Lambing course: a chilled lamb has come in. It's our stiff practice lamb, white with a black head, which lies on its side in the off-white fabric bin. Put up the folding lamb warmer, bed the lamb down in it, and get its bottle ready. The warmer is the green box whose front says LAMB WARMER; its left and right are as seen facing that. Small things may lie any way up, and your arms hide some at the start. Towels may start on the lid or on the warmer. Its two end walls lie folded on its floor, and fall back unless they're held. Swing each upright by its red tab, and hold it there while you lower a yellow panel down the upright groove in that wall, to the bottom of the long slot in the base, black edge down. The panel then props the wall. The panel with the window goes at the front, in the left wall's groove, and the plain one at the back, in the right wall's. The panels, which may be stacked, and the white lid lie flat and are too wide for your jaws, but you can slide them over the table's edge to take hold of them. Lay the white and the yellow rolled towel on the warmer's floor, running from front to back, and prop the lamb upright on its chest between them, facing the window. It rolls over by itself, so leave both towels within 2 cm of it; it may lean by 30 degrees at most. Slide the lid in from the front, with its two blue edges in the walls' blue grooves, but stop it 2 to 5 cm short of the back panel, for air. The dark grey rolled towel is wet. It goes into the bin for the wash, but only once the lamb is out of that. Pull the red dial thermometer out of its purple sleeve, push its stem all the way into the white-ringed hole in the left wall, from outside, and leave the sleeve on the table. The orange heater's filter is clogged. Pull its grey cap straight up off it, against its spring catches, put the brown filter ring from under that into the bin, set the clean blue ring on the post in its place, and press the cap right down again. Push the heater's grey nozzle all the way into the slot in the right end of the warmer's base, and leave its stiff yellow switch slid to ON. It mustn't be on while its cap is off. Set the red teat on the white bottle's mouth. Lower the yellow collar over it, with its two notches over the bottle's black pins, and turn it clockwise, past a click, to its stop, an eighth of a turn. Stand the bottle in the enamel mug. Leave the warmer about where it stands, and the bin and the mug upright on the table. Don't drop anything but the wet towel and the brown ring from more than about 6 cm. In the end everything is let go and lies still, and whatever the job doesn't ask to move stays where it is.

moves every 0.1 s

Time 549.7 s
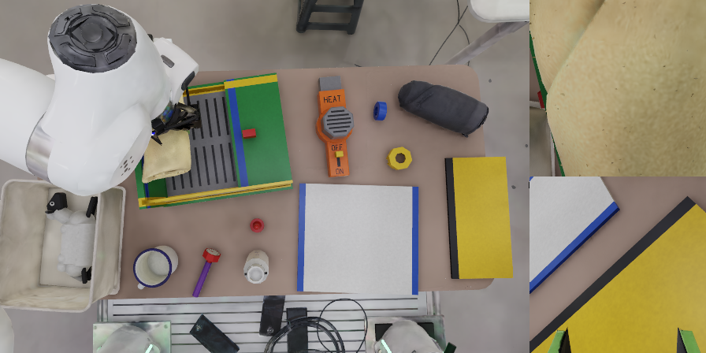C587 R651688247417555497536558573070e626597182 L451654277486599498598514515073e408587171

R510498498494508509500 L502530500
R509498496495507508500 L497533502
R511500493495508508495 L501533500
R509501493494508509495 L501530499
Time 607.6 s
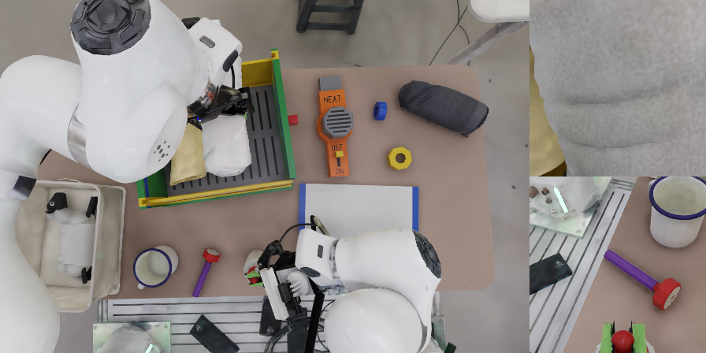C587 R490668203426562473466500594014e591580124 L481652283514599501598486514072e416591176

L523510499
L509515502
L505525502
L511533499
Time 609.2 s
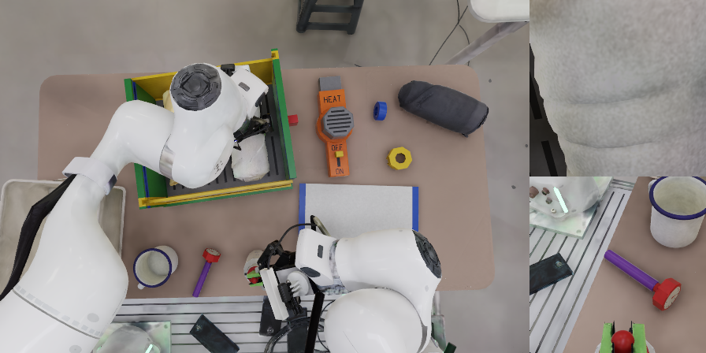C587 R490668203426562473466500594014e591580124 L487691283513599501598486514072e421596181

L501507500
L501507500
L501507500
L502508501
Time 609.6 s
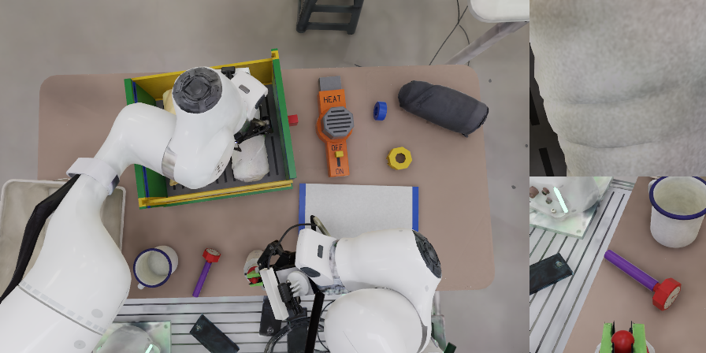C587 R490668203426562473466500594014e591580124 L487694283513599501598486514072e421597181

L502508501
L502504501
hold
hold
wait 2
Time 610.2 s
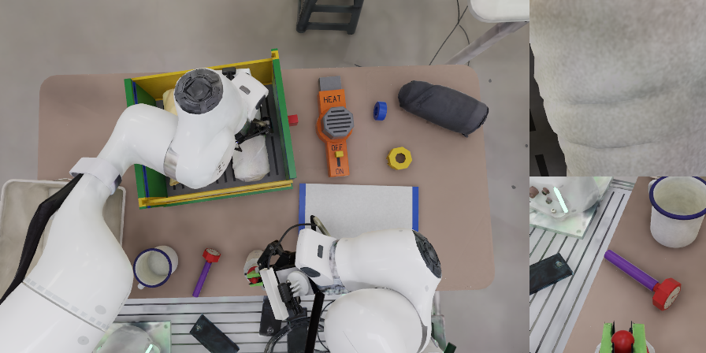C587 R490668203426562473466500594014e591580124 L487695283514599502598486514072e422597182

hold
hold
hold
R500500500500500500532 L500501500500499500514
R500500500500500500532 L500501500500499500510
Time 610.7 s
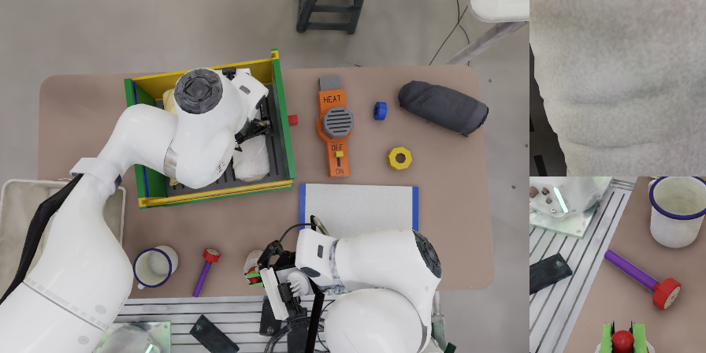C587 R490668203426562473466500594018e591580124 L488695283514599502598486514075e422597182

R500500500500500500531 L500501500500500500510
R500500500500500500522
R500500500500500500514
R500500499500500500505
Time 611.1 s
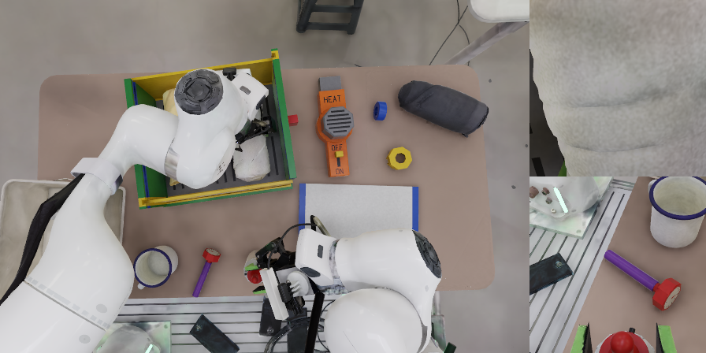C587 R490668203426562473466500594045e591580124 L488696283514599502598486514082e422597182

hold
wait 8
L500485500
L499470500
L499460499
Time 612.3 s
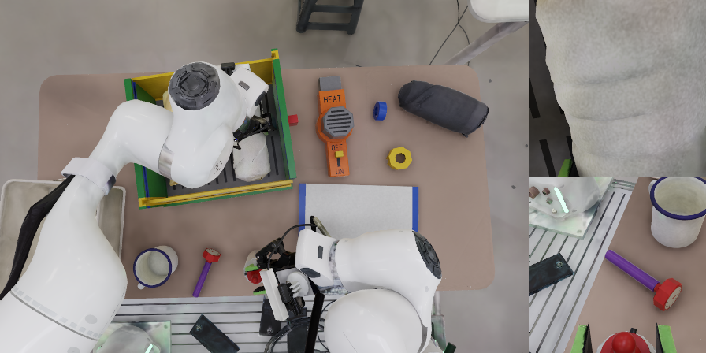C587 R490668203426562473466500594045e592580124 L488687283514599502598486514082e421596180

L499476499
R510484507502499499500 L500473500
R521469512503497498500 L501459501
R507468510505495496500 L500448500
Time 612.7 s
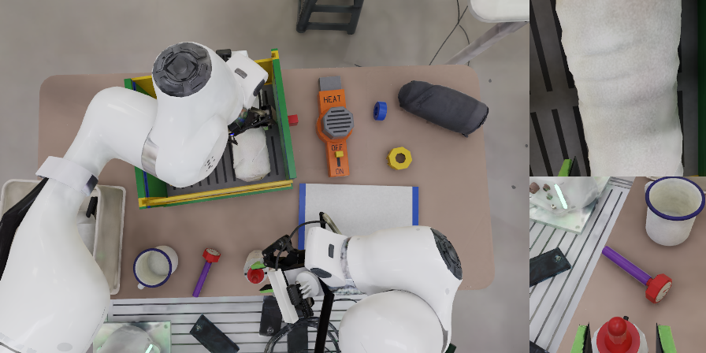C587 R495660206428564474463497593045e592581122 L487672283514599502598485514082e420594178

R484482504507494495500 L499457499
R468492501508494494500 L500471501
R481494503505496496500 L501482501
R483491505505496496500 L499483497502506497500
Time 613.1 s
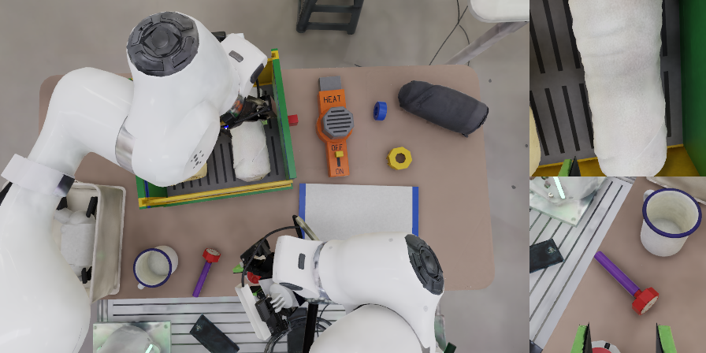C587 R486656206434571475456490589045e591580124 L487659282515599502598485512082e419592176

R475491504508494494500 L497486494503511495500
R468487502509494494500 L496484493502511494500
R469490502509493493500 L495487492502512494500
R471494504510492492500 L498493492503515493500
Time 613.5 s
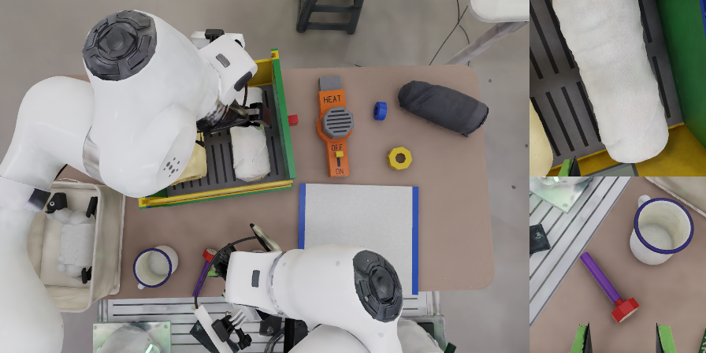C587 R474652206443579480446482582045e589580130 L486653280523597502597477494082e415589172

R477496503507495494500 L498499494502510495500
R481501500508495495500 L497497493502510495500
R482507499511492493500 L498496491503515494500
R475513494513491491500 L496495489503517491500
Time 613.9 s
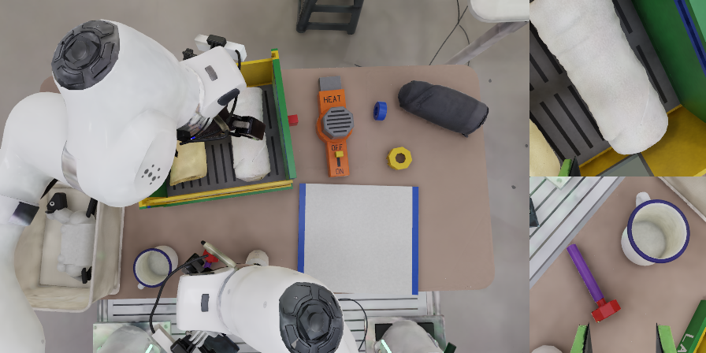C587 R465653205452587486436476573045e587580136 L484651276531595500592470474082e412586168

R480518494513491491500 L494494489504517491500
R490528493513491491500 L496495490504517492500
R492531490512492492500 L497496490503516493500
R496522494508495495500 L498497494502510495500
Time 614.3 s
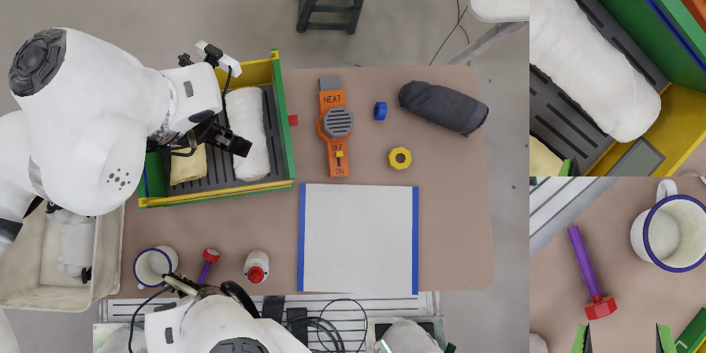C587 R460663200464593497425473560045e585581142 L482649272540592497580463453082e409584164

R498522495507496496500 L497497495502508495500
R500527493508494495500 L498497493502511495500
R499532489508494494500 L497497493502511495500
R499530491509495495500 L496497494502511495495
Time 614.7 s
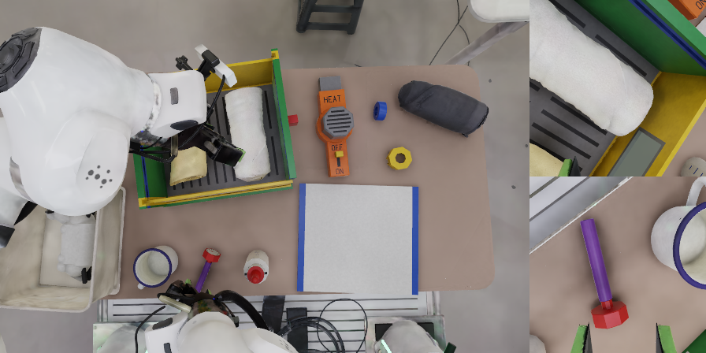C587 R460674196471595505418472550045e584581145 L481647270545589493570460440081e408583163

R500529493509494494500 L498496493503512494495
R499530490509494495500 L498496492502511494500
R499531490509494495500 L497496493502511494500
R500531492509494494500 L497496493502512494500
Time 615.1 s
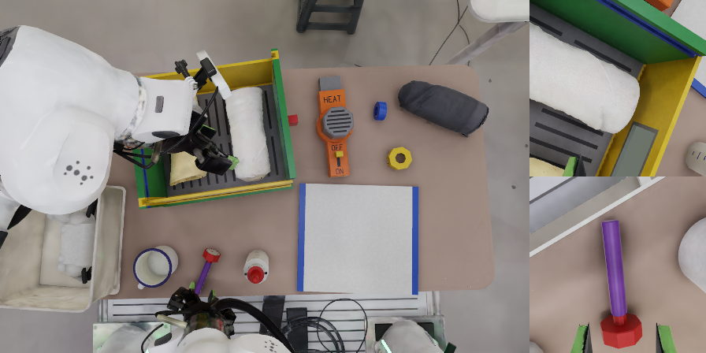C587 R461686191478596515411474538045e582582150 L480646267551585488555457428077e406582162

R499530491508495495500 L497496494502511495500
R498516498505498498500 L496495493503512494500
R499503503 L496494490503515493500
R500498503 L494494489503517492500
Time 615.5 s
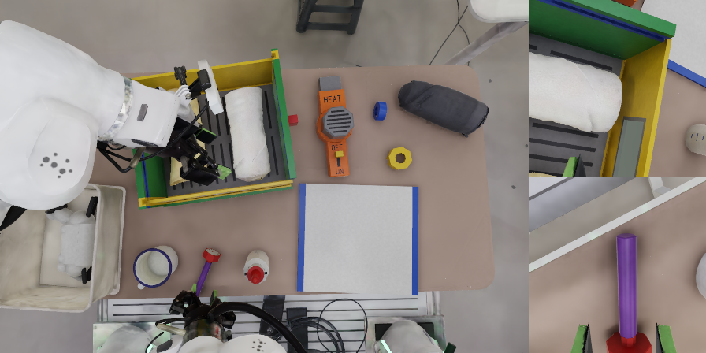C587 R460692190480596520409474534045e580584155 L478644263555581480535457417077e405582163

R501499502 L494494490503517492500
L495493491503517492500
L495494491503517492500
L495494492503517492500
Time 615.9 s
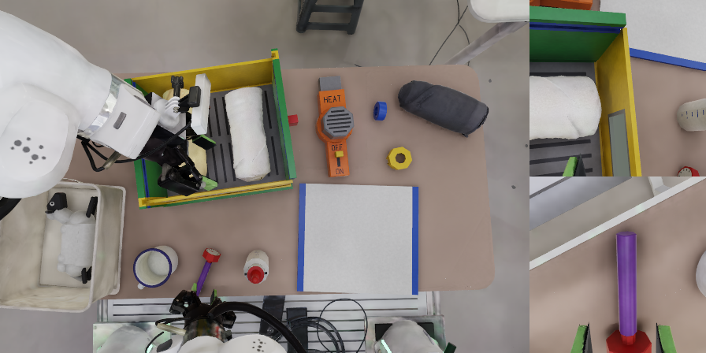C587 R461692190480596520410474534045e580584155 L476641258557576470508459409077e404583164

L495494492503517492500
L495494491503517492500
L495494491503516492500
L495494491503516493500
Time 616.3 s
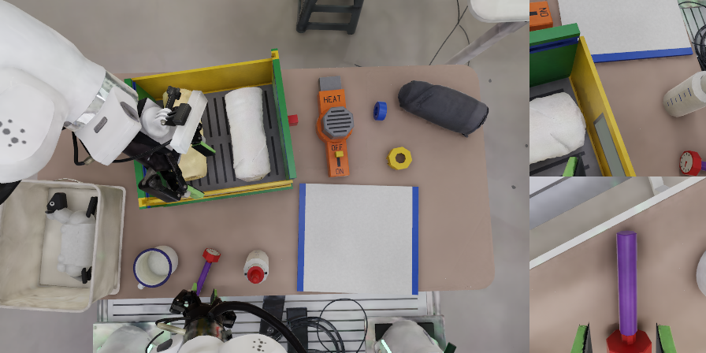C587 R461692190480596520409474534045e580584155 L473638254557572459481464409077e404584167

L495493491504517493500
L495494492504517492495
L494494492503517492495
L494495491503517493500
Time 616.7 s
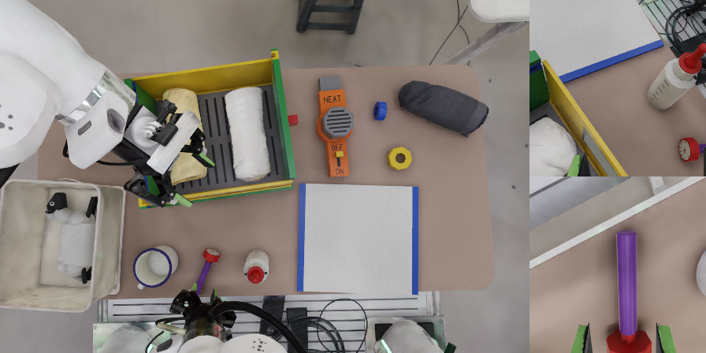C587 R461692190480596520409474534045e580584155 L471636249553568449454472415072e404586171

L495494491503517493500
L495494491503517493500
L494494492503517492500
L494495493504517493500
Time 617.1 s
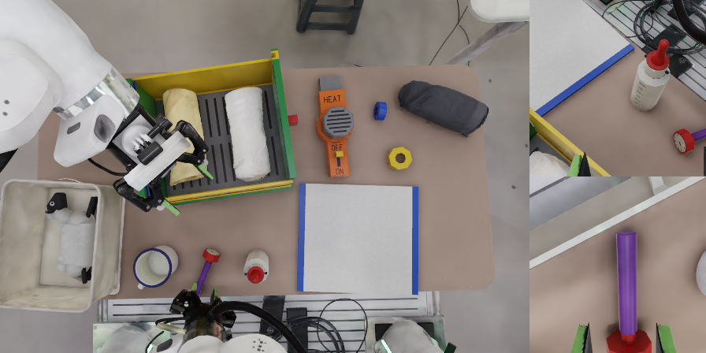C587 R461692190480596520409474534045e580584155 L469633245546565440432482429072e404588174

L494495492504517493500
L494495492503515493500
L495496494502513494500
L496497496502511495500
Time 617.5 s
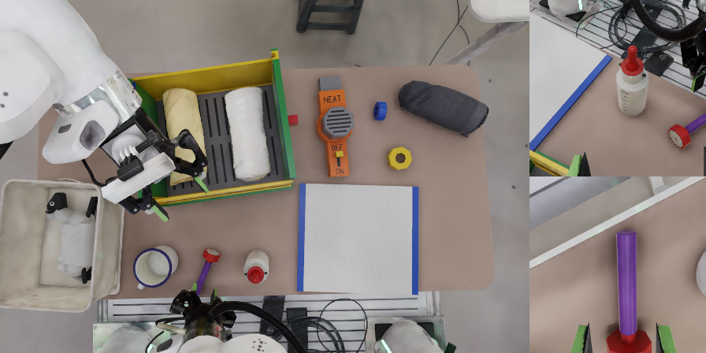C587 R461692190480596520409474534045e580584155 L466631241539564434417492444072e404590177

L499498498502506498500
L499499498501505498500
L497499496502508497500
L497498495502510496500
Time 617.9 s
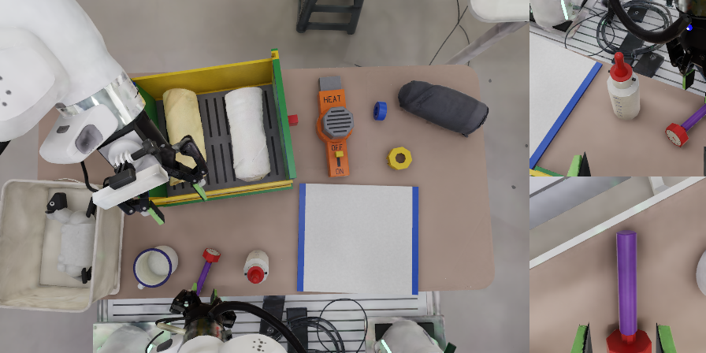C587 R461692190480596520409474534045e580584155 L466630239534564431412497453072e405590178

L498498497502508497500
L499500499501504498500
hold
hold
